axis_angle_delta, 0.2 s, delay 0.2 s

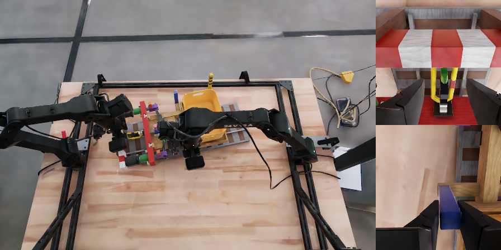R -3 -5 135, -2 9 -100, 98 20 0, 16. L 75 238 120, 5 -25 -97, 98 20 0, 39. Camera -315 -10 1017, 43 1 -90, -1 -100 -1

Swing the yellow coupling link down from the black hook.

right position: 0.0 0.5 0.1; rotation: 0.96 0.27 -0.03 1.0; gripper: 0.0
left position: -0.1 0.4 2.3; rotation: -0.20 -0.96 0.18 0.1; gripper: 4.0
